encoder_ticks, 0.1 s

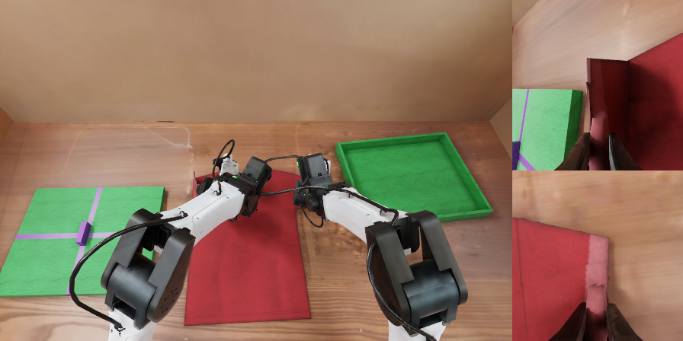R joints 17 121 76 -14 13 21, 487 -153 23, 54 -9 -84, -16 -99 0, 11. L joints -31 131 94 -41 -56 -16, 470 146 75, 51 65 -56, 12 -70 -71, 11. Camera 62 5 783, 55 0 -83, -1 -100 0
2241,3424,2913,1893,2199,2290,11,1699,3540,3121,1581,1411,1867,11

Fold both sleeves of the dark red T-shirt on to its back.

2241,3426,2913,1893,2196,2293,0,1664,3674,3252,1462,1273,1785,0
